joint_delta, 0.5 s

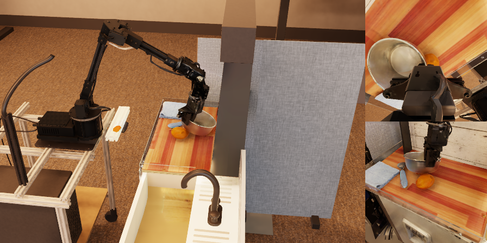R joints 4 23 8 3 74 43, 315 30 69, -23 4 -97, -66 -74 12, 4. Camera 433 -1088 761, -10 84 -53, 99 12 0

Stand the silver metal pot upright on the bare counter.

R284472549573333170496
